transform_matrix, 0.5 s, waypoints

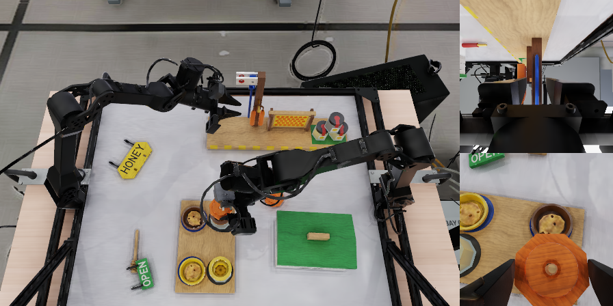R -60 20 140, -8 56 -82, 99 16 2, 56. L 247 -22 113, -1 -91 -42, 100 -1 0, 29. Camera -314 8 1000, 43 -1 -90, 0 -100 1
right matrix: -0.140 0.987 -0.077 -0.060 0.812 0.159 0.561 0.020 0.566 0.016 -0.824 0.140; gripper: 0.056
left matrix: 0.006 1.000 -0.010 0.247 0.424 -0.011 -0.906 -0.022 -0.906 0.001 -0.424 0.113; gripper: 0.029

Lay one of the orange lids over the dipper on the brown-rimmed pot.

right matrix: -0.139 0.987 -0.078 -0.060 0.813 0.159 0.561 0.021 0.566 0.015 -0.824 0.121; gripper: 0.045
left matrix: 0.004 1.000 -0.009 0.247 0.426 -0.010 -0.905 -0.021 -0.905 0.000 -0.426 0.113; gripper: 0.028
